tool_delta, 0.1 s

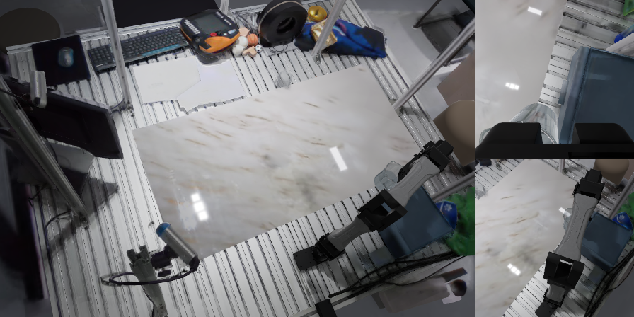R 782 1184 519, 25 95 21, 64 0 -77, 5. Camera 1399, 13 89 43, 99 -14 0

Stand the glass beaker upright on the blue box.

R501576483492507521495
